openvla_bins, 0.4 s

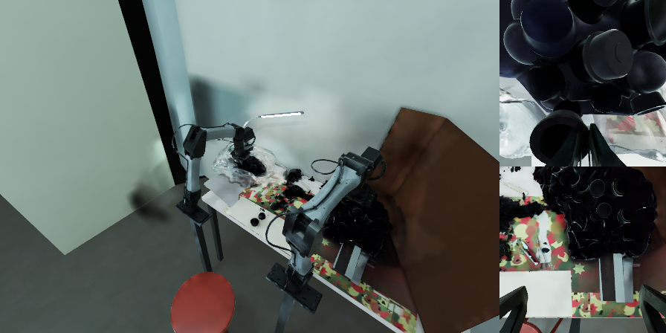R 378 112 768, 29 45 84, 79 38 -48, 98. L -47 -19 1229, 9 70 71, 85 32 -42, 10. Camera 881, 0 -79 -61

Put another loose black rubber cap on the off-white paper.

128 128 128 128 128 128 255 135 155 65 128 171 160 12
